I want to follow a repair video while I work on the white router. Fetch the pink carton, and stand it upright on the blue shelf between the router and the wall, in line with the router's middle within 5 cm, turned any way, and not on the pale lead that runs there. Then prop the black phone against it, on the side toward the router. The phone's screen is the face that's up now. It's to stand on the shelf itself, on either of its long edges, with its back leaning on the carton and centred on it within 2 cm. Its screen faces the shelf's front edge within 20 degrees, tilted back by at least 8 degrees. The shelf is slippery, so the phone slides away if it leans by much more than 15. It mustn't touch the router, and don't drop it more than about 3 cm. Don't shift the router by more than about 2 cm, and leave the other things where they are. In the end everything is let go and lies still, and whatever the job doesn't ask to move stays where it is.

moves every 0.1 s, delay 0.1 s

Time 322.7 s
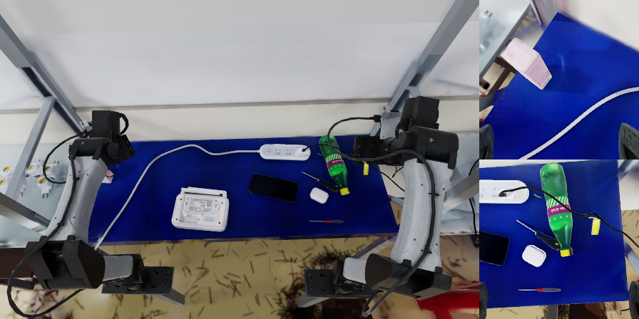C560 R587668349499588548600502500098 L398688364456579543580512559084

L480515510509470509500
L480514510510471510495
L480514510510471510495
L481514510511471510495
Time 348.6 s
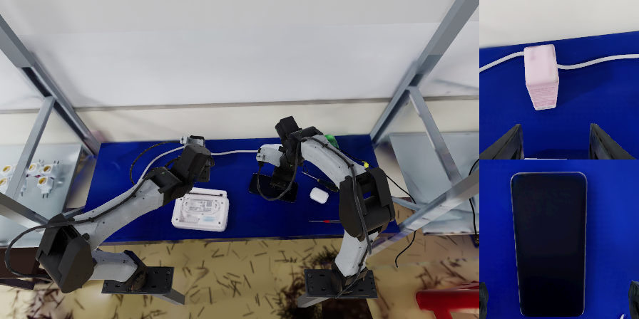C560 R531725363478597503523502597098 L465700365506568573600500491045

R497533496495502478500
R503523499498504482500
R508518502500504488500
R510515503501504492500
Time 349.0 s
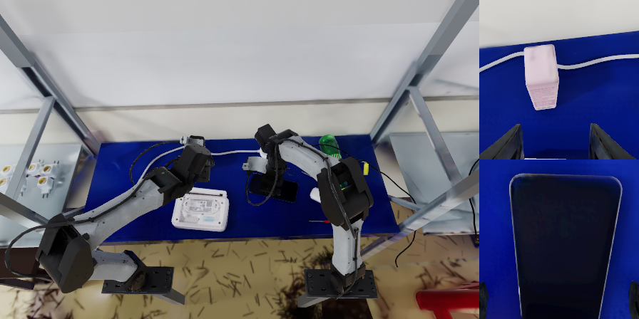C560 R526735361494600497520504598098 L465700365506568573600500491045

R509517501501504494500
R508517500500503495500
R509517495499503495500
R510518492498502494500
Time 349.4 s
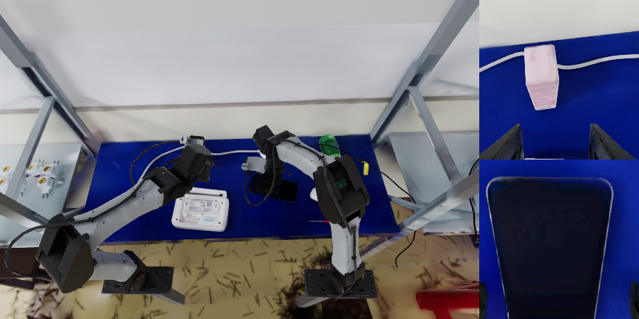C560 R526738363496600499522501598098 L464700365506568573600501491045

R510518491497502494500
R510518491497502495500
R511518491497502495500
R511516491497502495500
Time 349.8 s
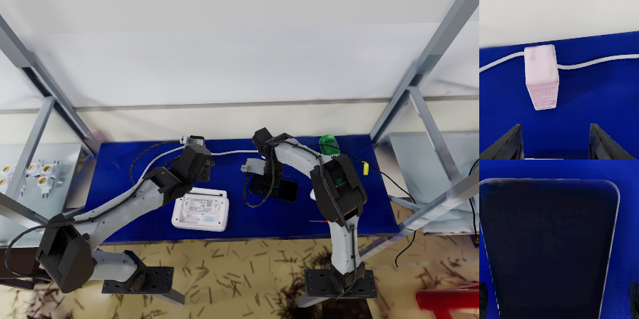C560 R526741363497600499522501598098 L464700365506568573600501491045

R511513491497502495500
R510511492498502495500
R510509492498502495500
R510509491498502495500
